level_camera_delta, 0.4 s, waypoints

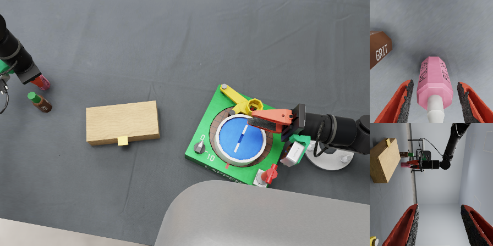R 152 585 208, -99 0 15, 0 -100 0, 43. L -409 736 380, -1 100 1, -60 -2 80, 43. Camera 787, 0 95 32, 100 0 0

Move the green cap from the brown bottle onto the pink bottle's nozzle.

R500500500500500500501 L503501502500501500501
